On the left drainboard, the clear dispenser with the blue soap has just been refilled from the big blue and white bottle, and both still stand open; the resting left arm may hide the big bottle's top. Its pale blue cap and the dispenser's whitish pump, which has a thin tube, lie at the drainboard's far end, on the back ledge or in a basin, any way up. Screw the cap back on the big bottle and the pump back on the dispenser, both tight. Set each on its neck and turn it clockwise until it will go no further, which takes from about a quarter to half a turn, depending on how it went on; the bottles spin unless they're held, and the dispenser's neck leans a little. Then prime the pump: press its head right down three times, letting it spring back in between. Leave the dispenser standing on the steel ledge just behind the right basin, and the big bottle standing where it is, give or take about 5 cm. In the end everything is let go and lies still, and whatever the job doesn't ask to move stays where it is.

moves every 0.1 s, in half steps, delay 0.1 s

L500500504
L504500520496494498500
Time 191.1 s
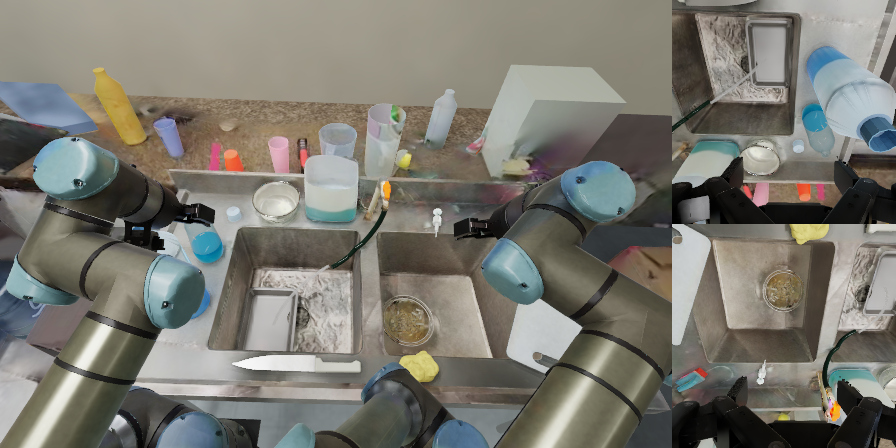C550 R579637361498589545400497502088 L424634366501588548400501501087

L506502543493488496500
L509504569490482493500
L510512589488478492500
L510520612487472491500
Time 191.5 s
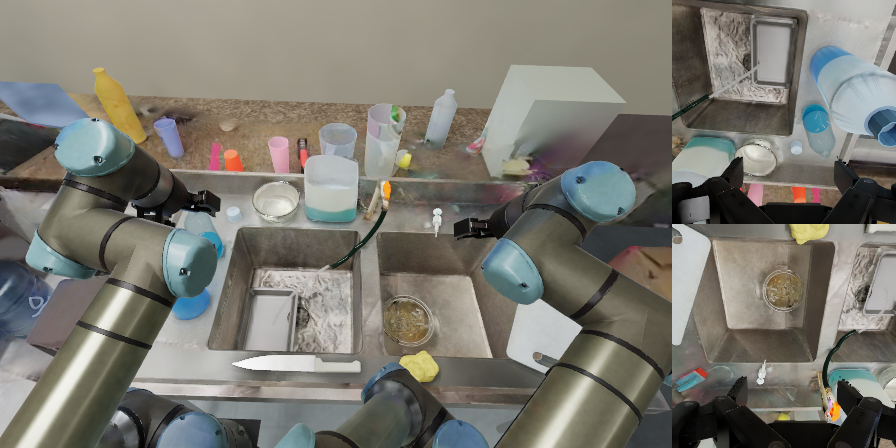C550 R579637361498589545400497502088 L426635379500591542401504489087

L508536629483466489500
L503554644481462489500
L497574657479460488500
L489594664481458489500
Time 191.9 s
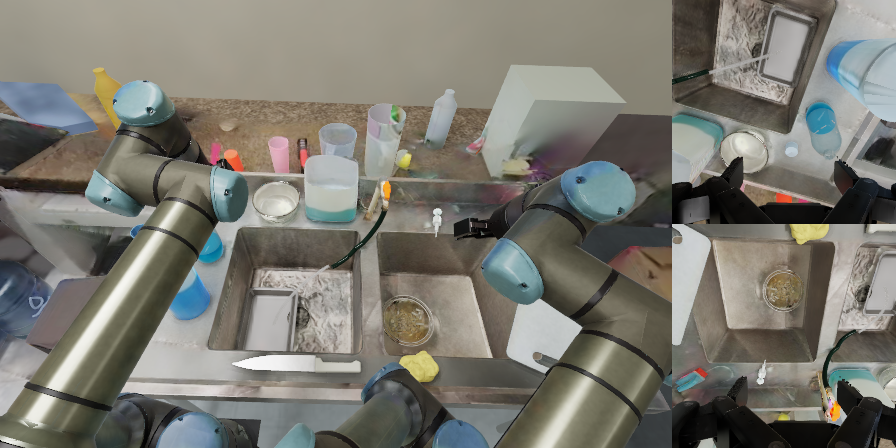C550 R579637361498589545400497502088 L426646405497595530406508466087

L482616665479456488500
L475638661480454490500
L467654653478454489500
L461668639480456490500
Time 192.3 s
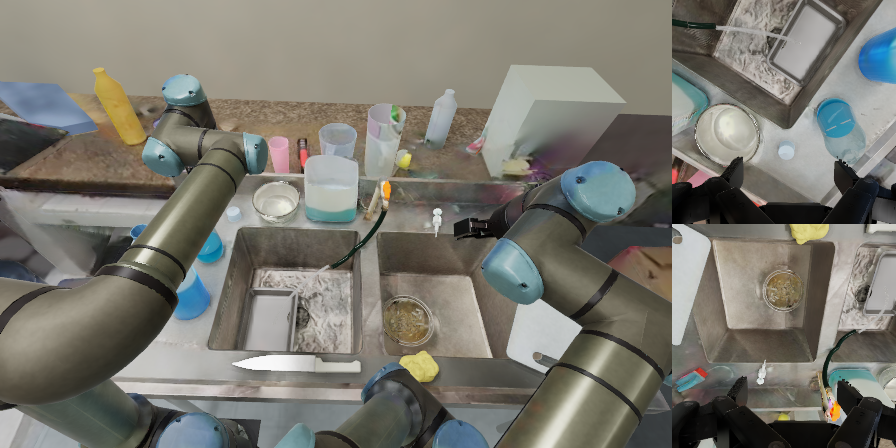C550 R579637361498589545400497502088 L422671434497599517421508439087

L455674623482458491500
L454676604483460494500
L453668586485464495500
L457654566485468495500
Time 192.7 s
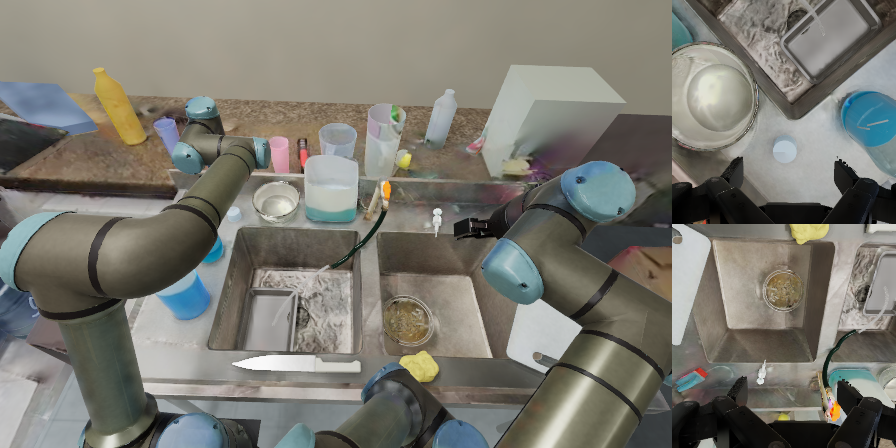C550 R579637361498589545400497502088 L414699451498600506436504423087

L463630549488474497500
L473600533492480498500
L481562520496488498500
L491528509
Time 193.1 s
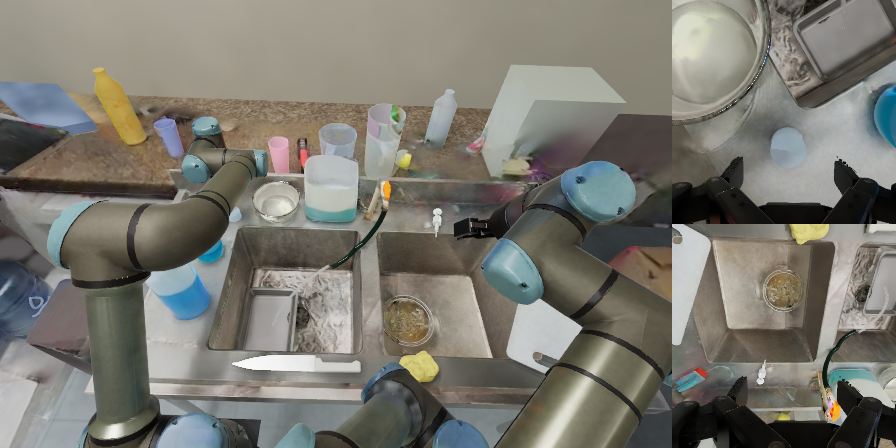C550 R579637361498589545400497502088 L409719458500600500448500415087

L496506503
hold
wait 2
L501526498
L504572493
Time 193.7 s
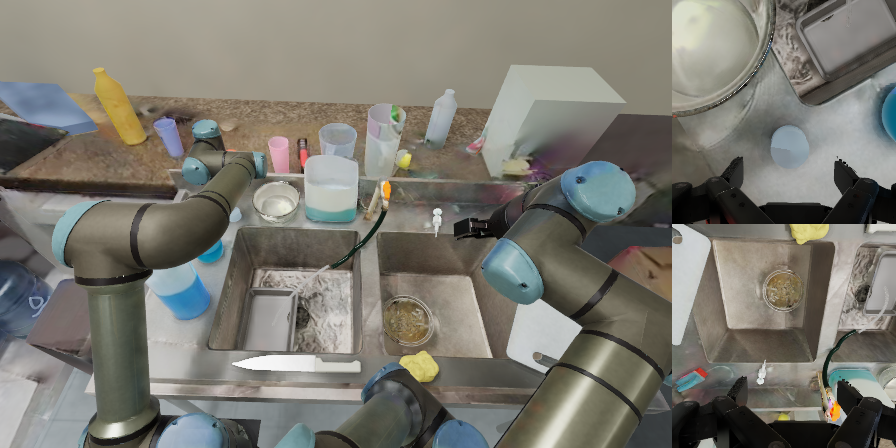C550 R579637361498589545400497502088 L409722458500600501448501415087

L506592487
L504562491
L504520497
hold
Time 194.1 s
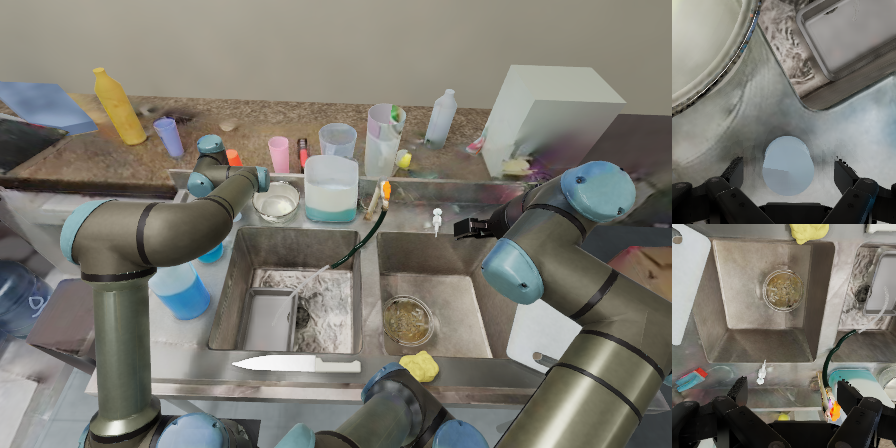C550 R579637361498589545400497502088 L409732456500600500448500415087

hold
hold
L502500501498502499460
L502500501500502500460
L500500500500500500460
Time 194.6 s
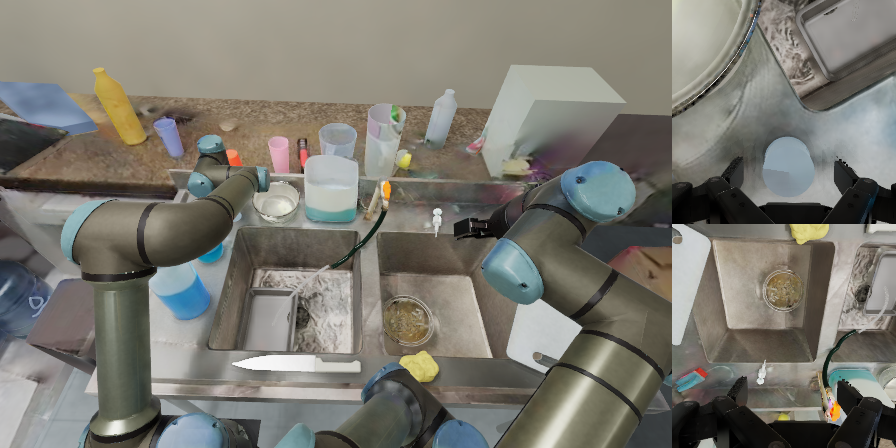C550 R579637361498589545400497502088 L409732457500600500447500415063

L498502499500500500460
L500496500500500500460
L500496500500500500460
L498500499500500500460
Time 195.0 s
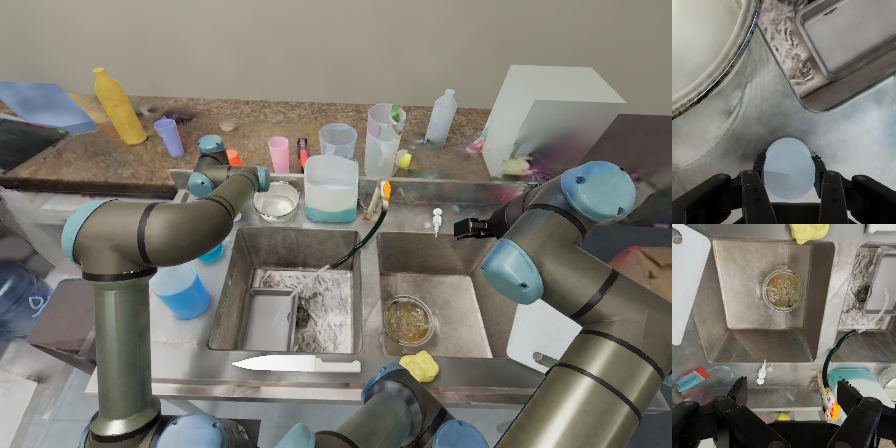C550 R579637361498589545400497502088 L409732456500600500448500415047

L500500500500500500460
L500498500500500500460
hold
hold
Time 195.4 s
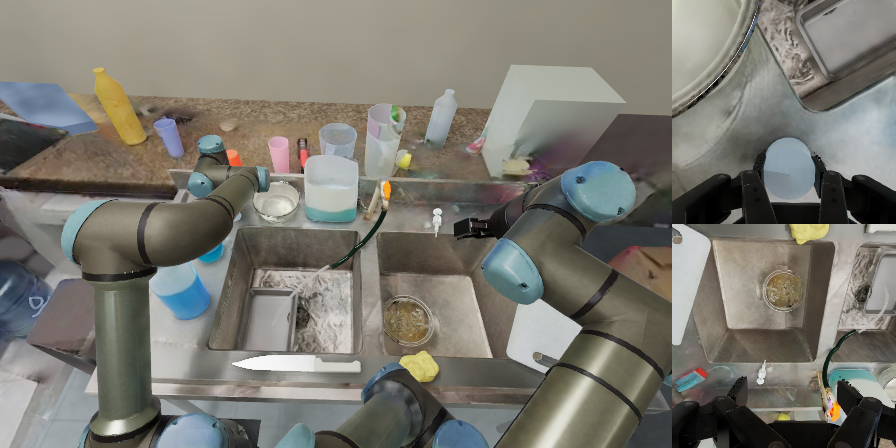C550 R579637361498589545400497502088 L409732456500600500448500415046

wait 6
L501456498
L502412496500496500490
L507380481502484501490
L514386467504474502490
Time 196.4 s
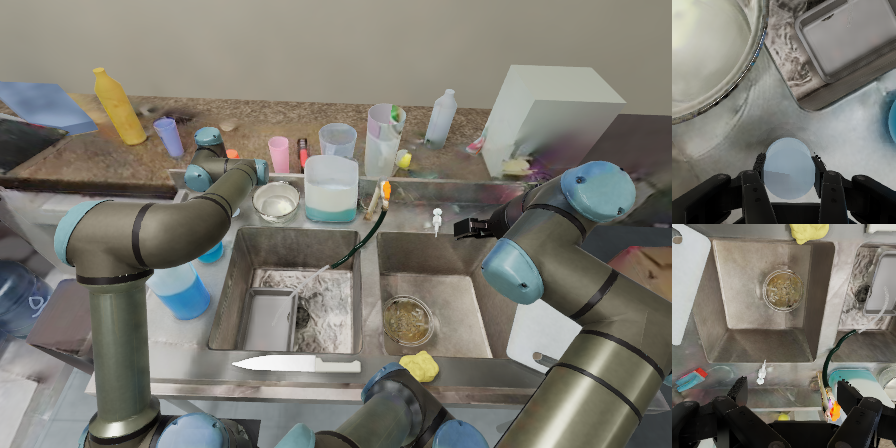C550 R579637361498589545400497502088 L410719456500600500450500413046

L518390453504466500490
L519392452503462499490
L520394450503460499490
L522394451504462500490
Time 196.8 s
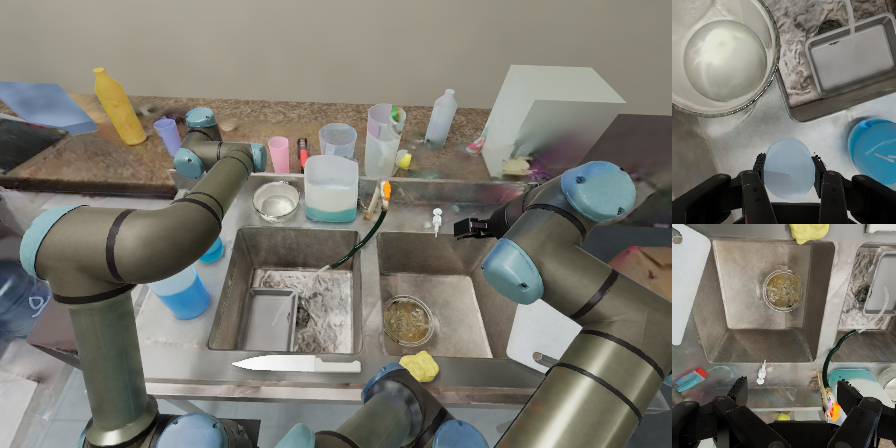C550 R579637361498589545400497502088 L413699447500600503472502404046

L520394450504462500490
L520392450504462500490
L511434468502476501490
L505474485500490500490
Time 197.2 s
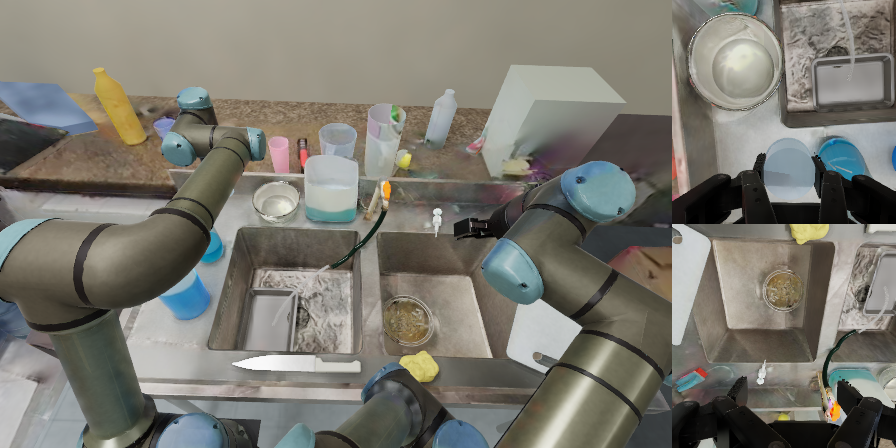C550 R579637361498589545400497502088 L416680439499600506494506400046

L500506500
L501506498
L500506500
L500506500
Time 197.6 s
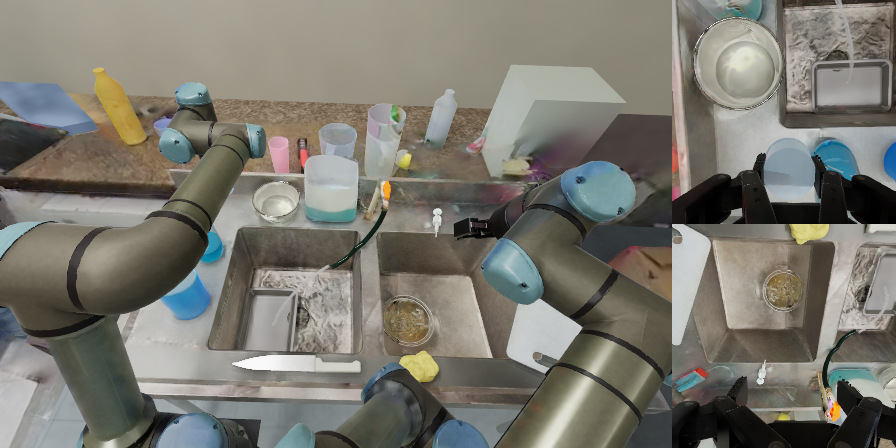C550 R579637361498589545400497502088 L417680439499600505494505400046

L500504500
hold
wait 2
L490484484500496500490
L462440441498484499490
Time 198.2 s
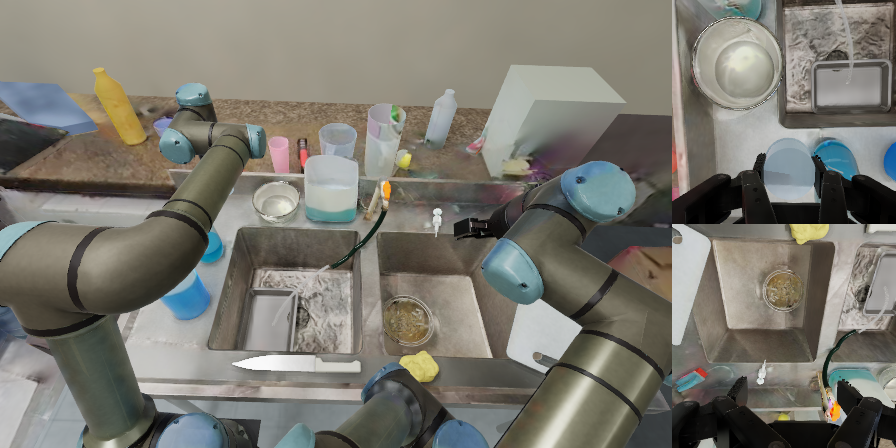C550 R579637361498589545400497502088 L416680438499600505495505400046

L427382375498468499490
L405336311496454498490
L401324265496446498490
L439386339496464498490
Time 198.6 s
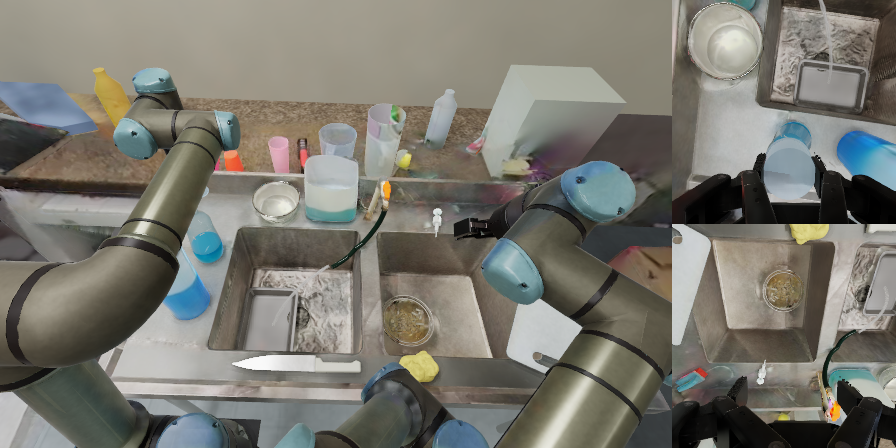C550 R579637361498589545400497502088 L401655409499600502520502402046

L448402332499464497490
L457412319496464498490
L454398279498456499490
L475440354498472499490
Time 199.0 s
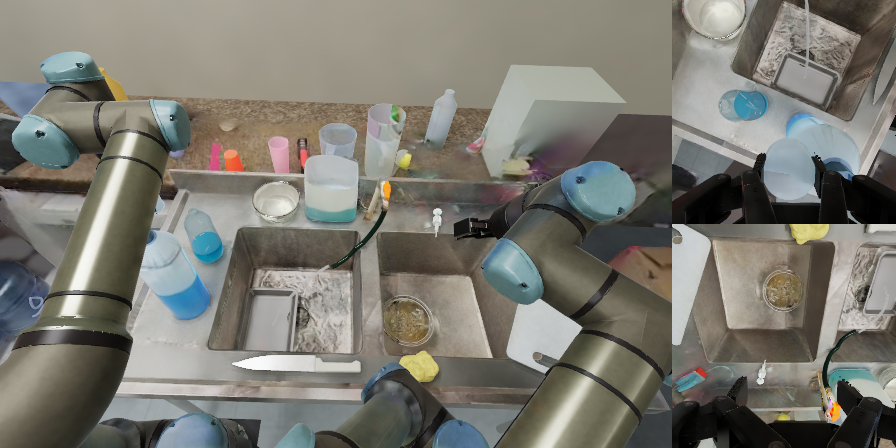C550 R579637361498589545400497502088 L392637375500600500543500410046

L490474433500488500490
L497494483
hold
hold
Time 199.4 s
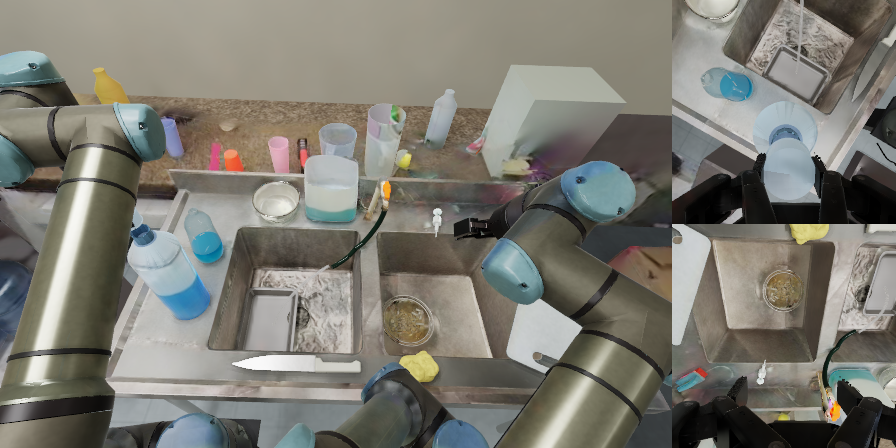C550 R578637361498589546400497501088 L391634367500600500547500412046

hold
R493502505502498501500
R470506521508496502500
R434512539516492503500
R395516551524486505500
R360518554529482510500
R331518544532476516500
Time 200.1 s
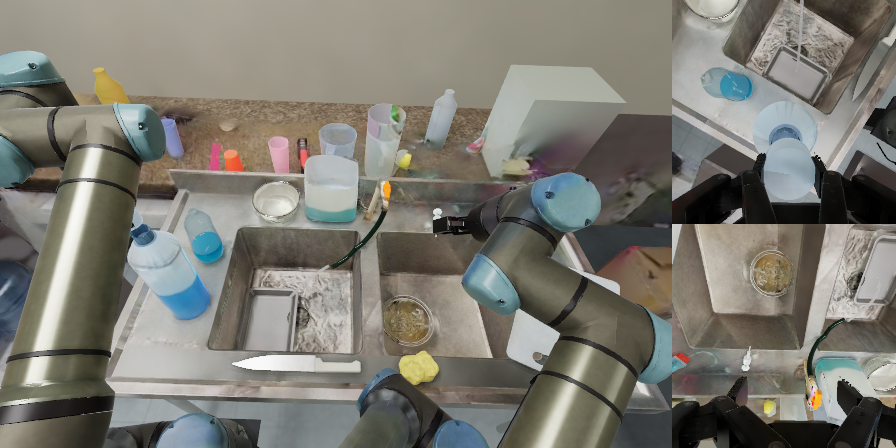C550 R558640370489581558401493491088 L391634367500600500547500412046

R309518527534474521500
R299516502532470525500
R298514477530470526500
R313512455523468525500
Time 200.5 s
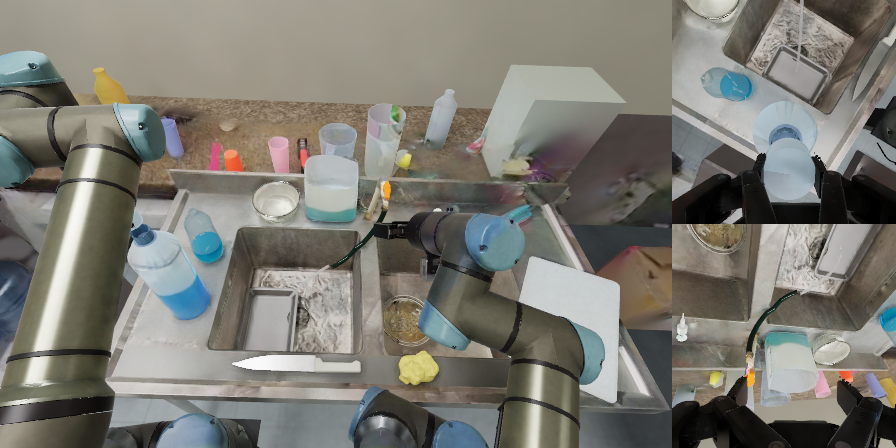C550 R523643370467564569406482471088 L391634367500600500547500412046

R340510444519472525500
R380506446513478520500
R424504460507486512500
R465502481503492504500
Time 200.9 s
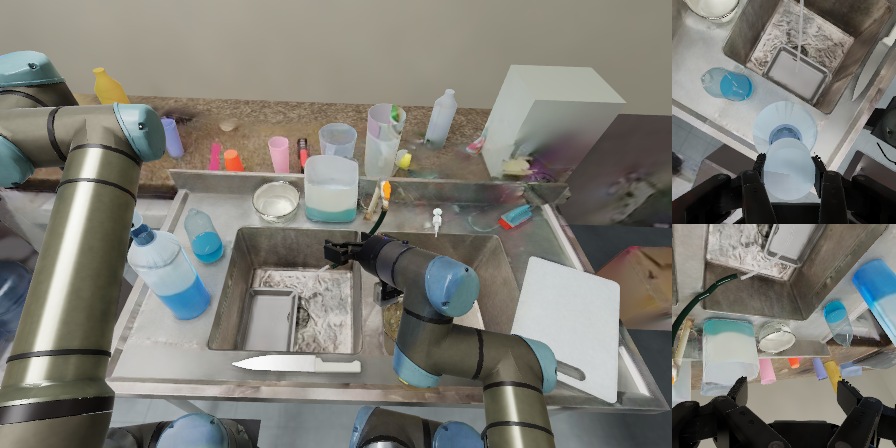C550 R502644362451555568413475458088 L391634367500600500547500412046

R491502496
hold
hold
hold
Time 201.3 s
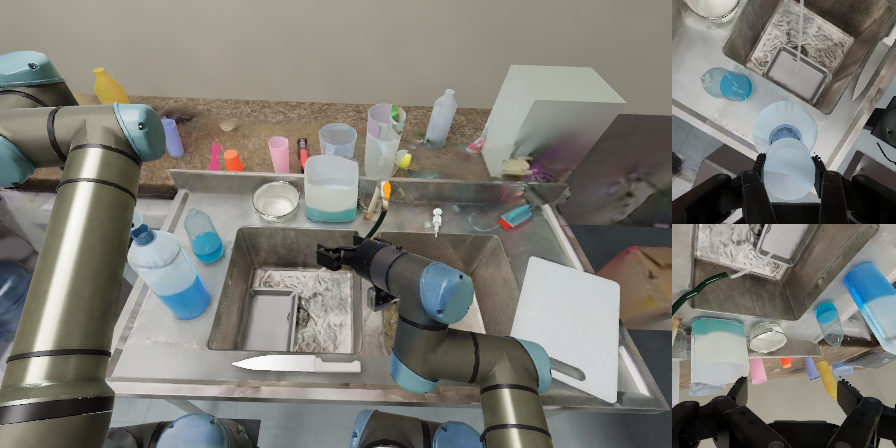C550 R501644362451555568413475457088 L391634367500600500547500412046

R498498504
R490492511503498499500
R479484521507494499500
R463476531511490496500
R447472541513486495500
R429470550518484495500
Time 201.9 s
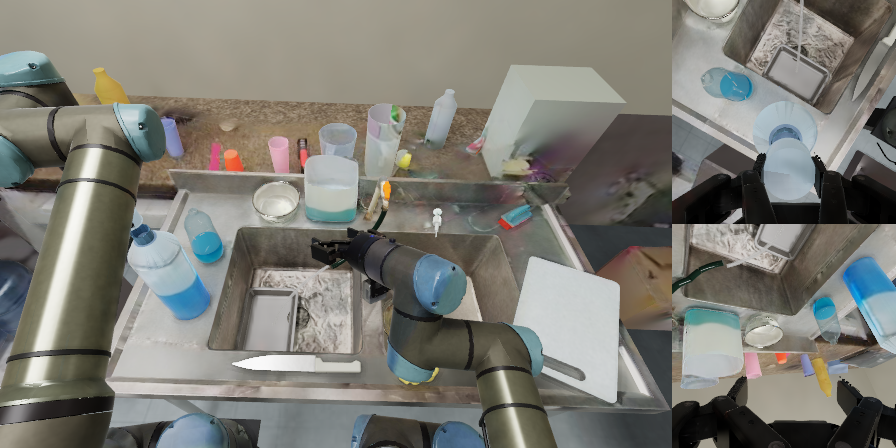C550 R496641366448552568415479451088 L391634367500600500547500412046

R411474554519482498500
R393476555521480499500
R373482549522478500500
R357492541524476501500
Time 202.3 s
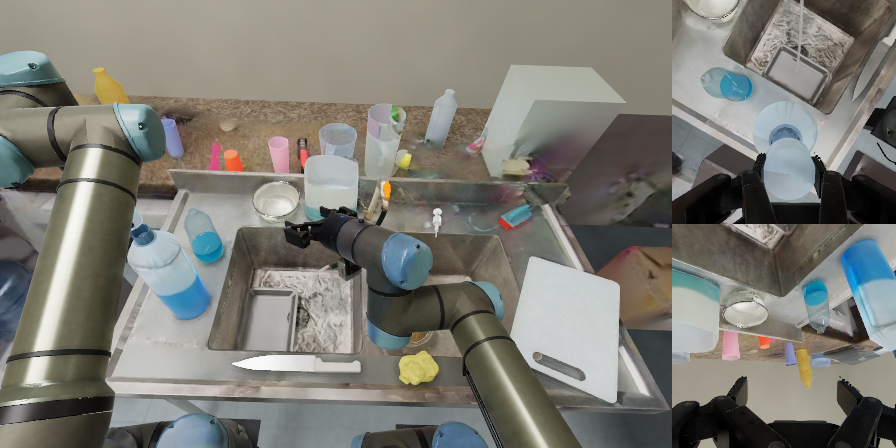C550 R477636376440544567422487438088 L391634367500600500547500412046

R341504529524476505500
R330512515523478507500
R324522496524478510500
R324532476522478511500
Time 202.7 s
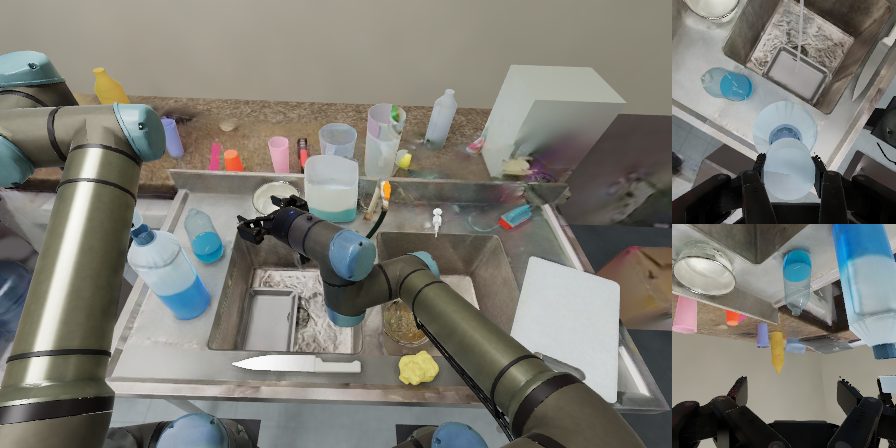C550 R443639379428529562434496425088 L391634367500600500547500412046

R332542460521478512500
R344546446518480513500
R361546439515482514500
R383544434512486512500
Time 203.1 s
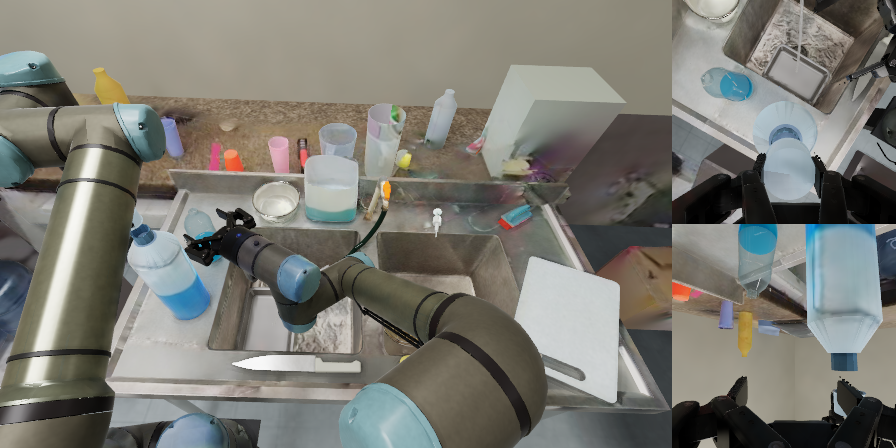C550 R418646371419518556443499418088 L391634367500600500547500412046

R407540439508488511500
R432532451507490508500
R459520469504494506500
R482508487
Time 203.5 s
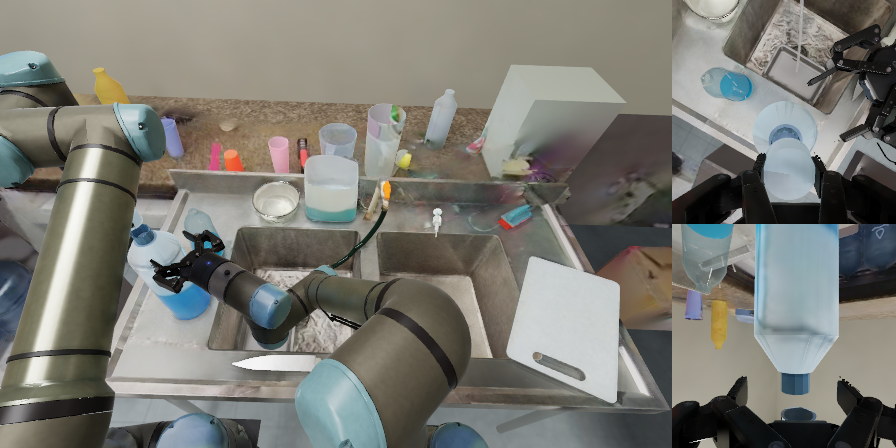C550 R404653361415511551449500414088 L391634367500600500547500412046

R495500496
hold
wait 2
R477500515
R429506550
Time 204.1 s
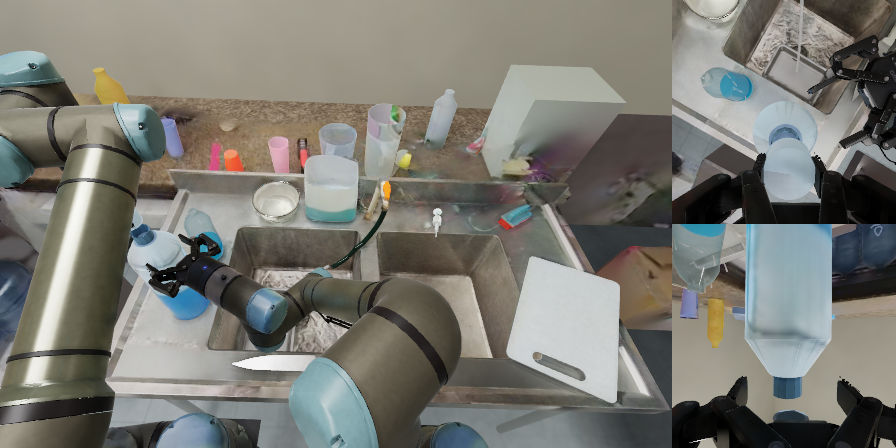C550 R403652362415510551449500414088 L391634367500600500547500412046

R385514575
R393516568
R443512534
R484506510
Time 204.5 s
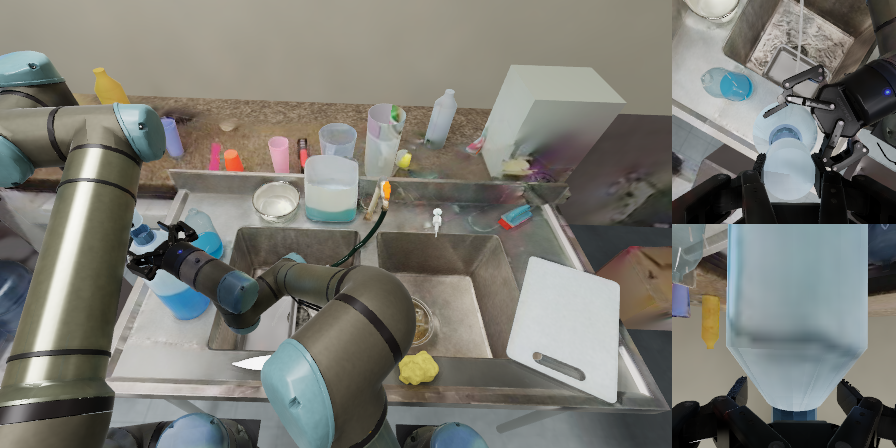C550 R386654373415510551449500414088 L391634367500600500547500412046

hold
hold
hold
R500502500500500500460
R500502500500500500460
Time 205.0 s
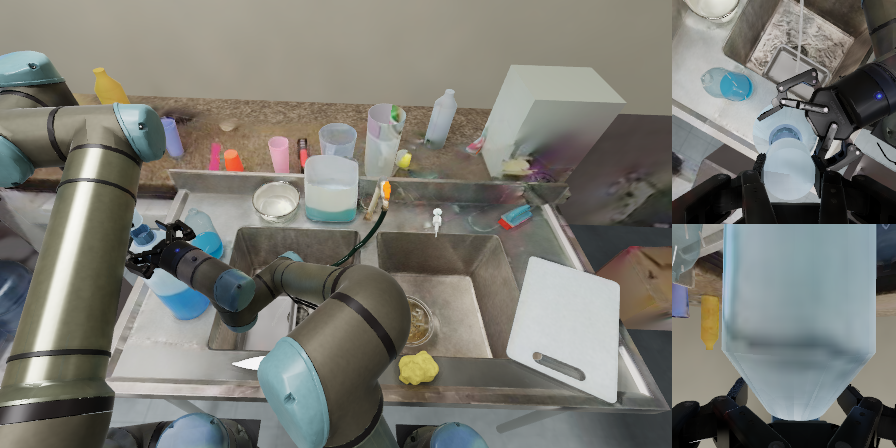C550 R386655373415510551449500414080 L391634367500600500547500412046

R500500500500500500460
R500500500500500500460
R500500500500500500460
R500500500500500500460
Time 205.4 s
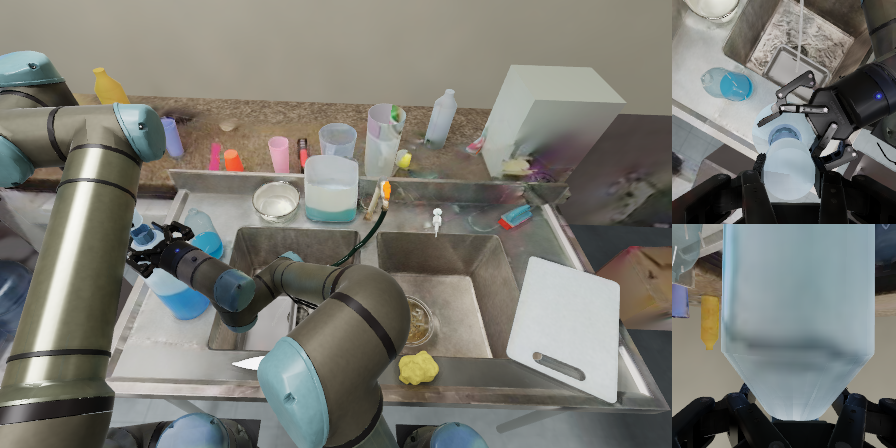C550 R386655373415510551449500414073 L391634367500600500547500412046

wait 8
L502506501
L503514504
L505520504
L504522506
L506522505
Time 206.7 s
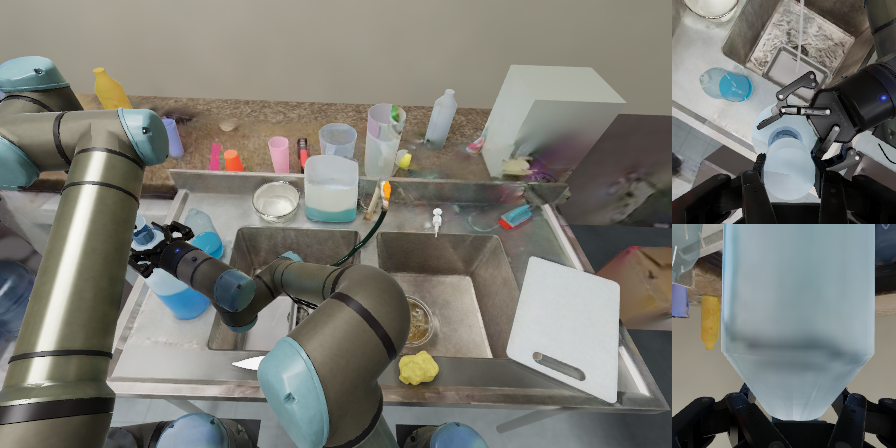C550 R386655373415510551449500414072 L392637368500600500547500412046

L505518504
L503516504
L499518502
L500522500
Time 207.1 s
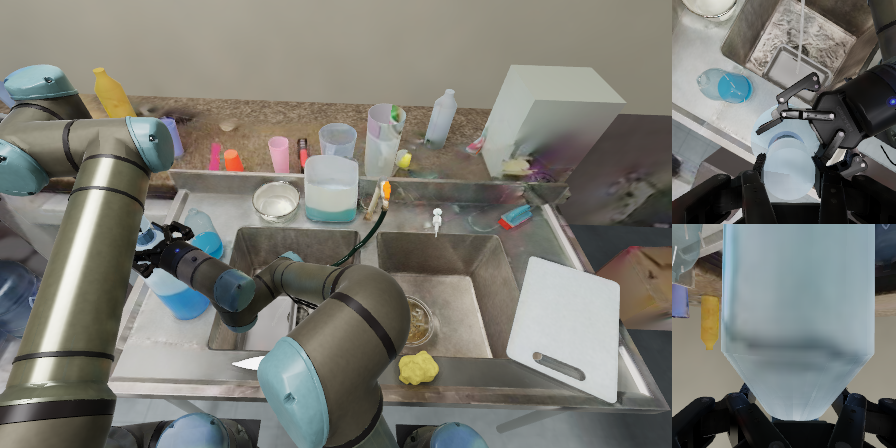C550 R386655373415510551449500414072 L392641368500600500547500412046

L500522500
L500518500
L500516500
L500516500
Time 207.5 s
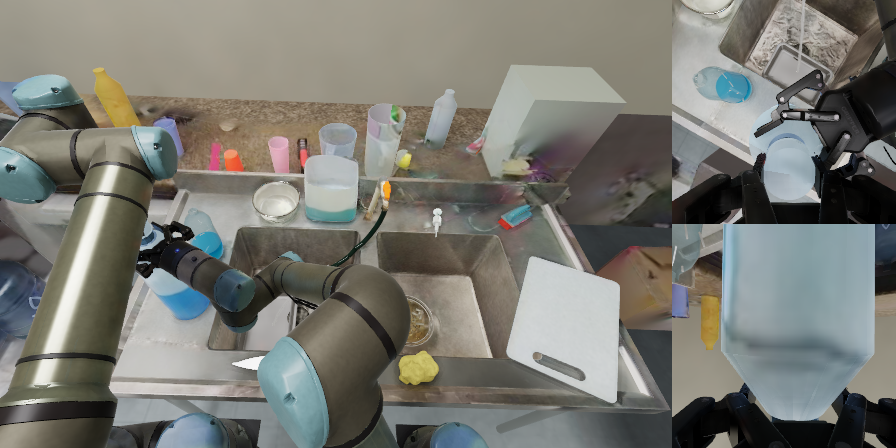C550 R386655373415510551449500414072 L392644368500600500547500412047

L500516500
L500514500
L500512500
L500510500
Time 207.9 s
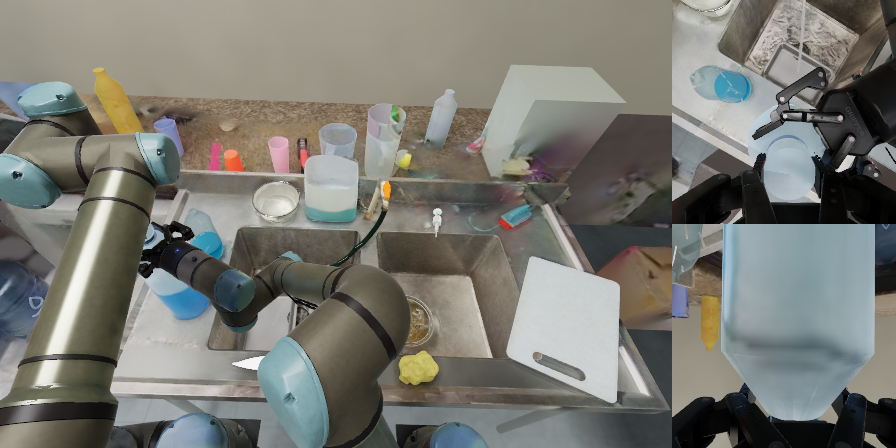C550 R386655373415510551449500414072 L392647368500600500547500412047

L500510500
L500508500
L500508500
L500506500
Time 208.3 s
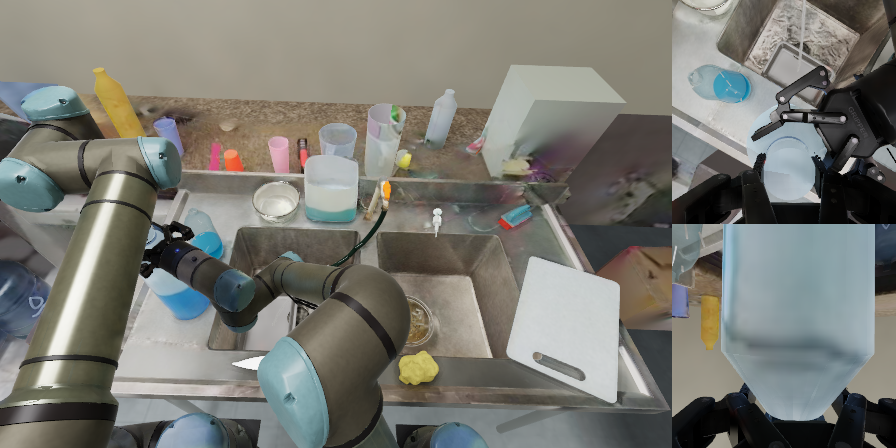C550 R386655373415510551448500414072 L392648368500600500547500412047

L501506498
L501506498
L501508498
L500500500
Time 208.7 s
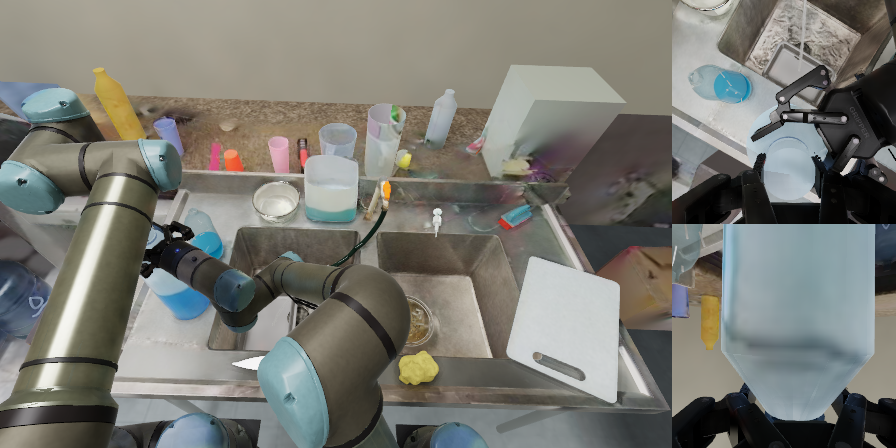C550 R386655373415510551448500414072 L392648368500600501547501412047

hold
hold
hold
hold
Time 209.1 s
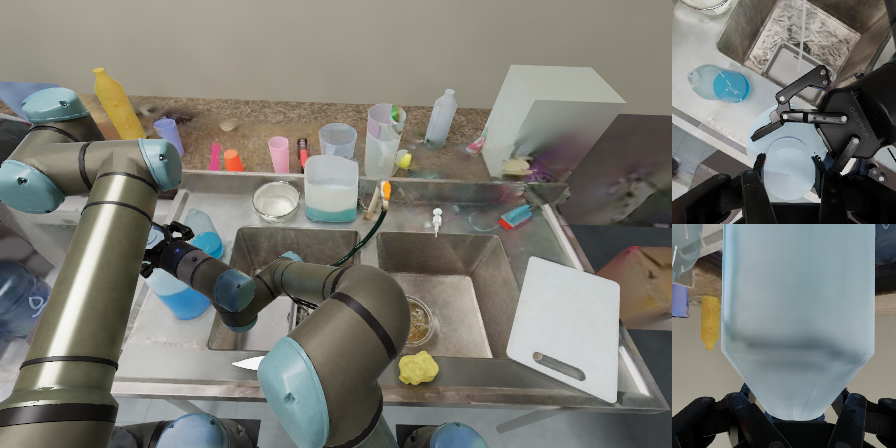C550 R386655373415510551448500414072 L392648368500600500547500412047

L500500500502518501490
L500502500502534501490
L500502500500548500490
L500504500498546499490
L500504500498546499490
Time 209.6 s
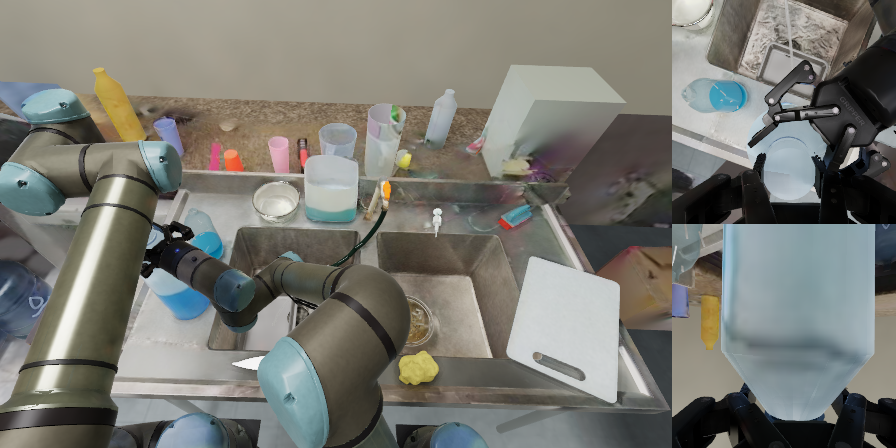C550 R386655373415510551448500414072 L392649368499600501524501403047

L500504500500546500490
L500506500500548500490
L500506500500548500490
L501504498500548500490
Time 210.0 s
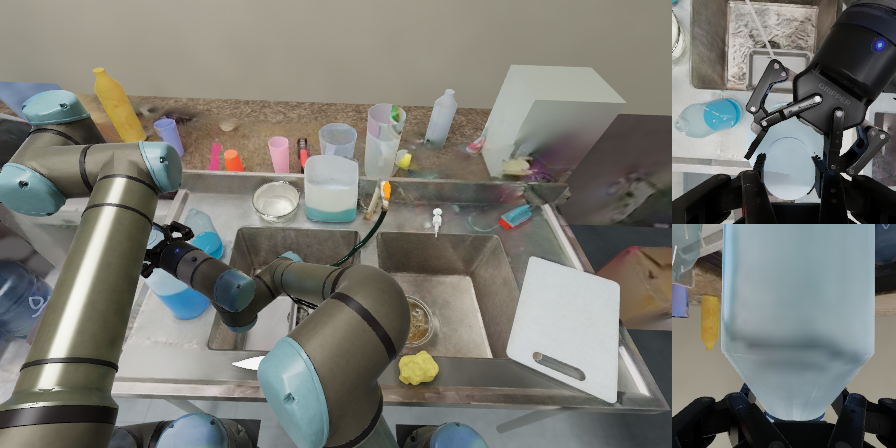C550 R386655373415510551449500414072 L392649368500600501491501400047

L501504498500546500490
L501504498500546500490
L501506498498546499490
L501506498498548499490
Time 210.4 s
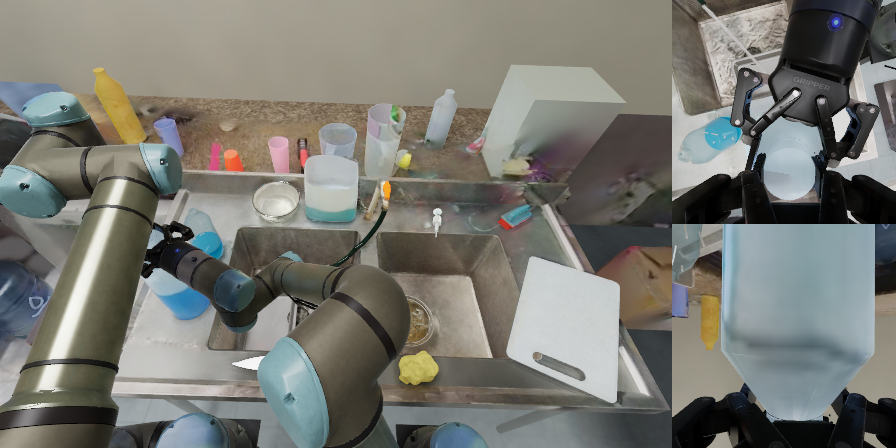C550 R386655373415510551449500414072 L392650368500600501466501406047

L501506498498548499490
L501504498498546499490
L501506498498546499490
L501506498498546499490
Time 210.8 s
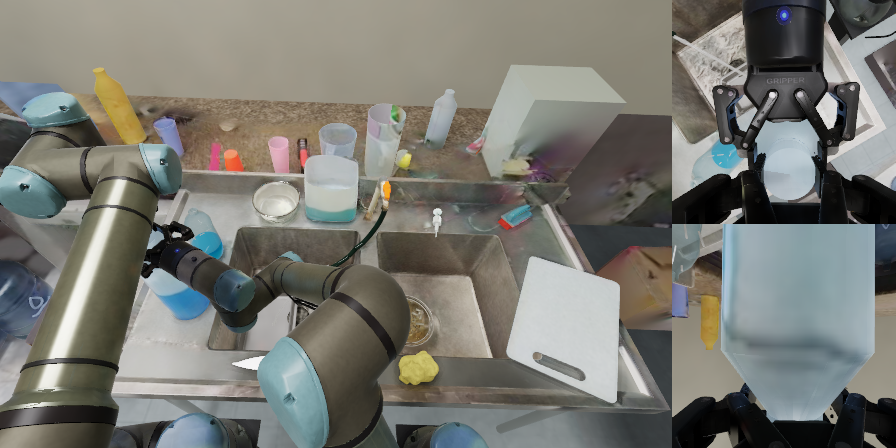C550 R386655373415510551449500414072 L392650369500600501439501420047

L501506498498548499490
L501506498498546499490
L501506498498546499490
L501506498497548501490
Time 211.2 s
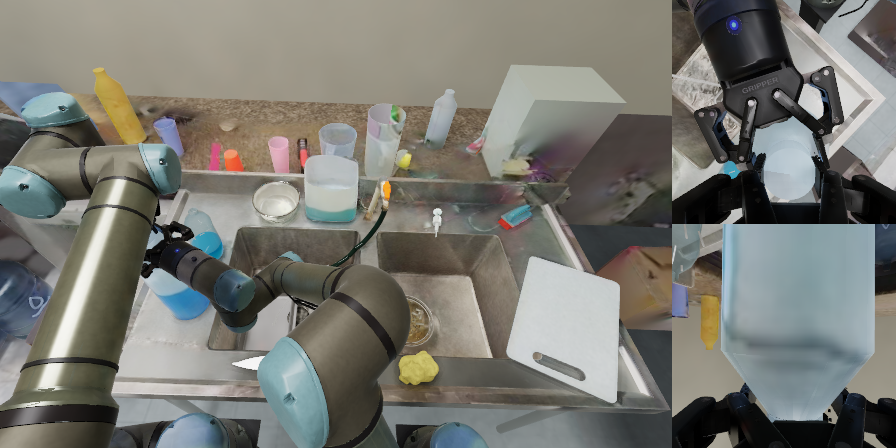C550 R386655373415510551449500414072 L392650369500600501419501441047

L501508498498568499490
L499508497497546501490
L499508497498546499490
L499506497497548501490
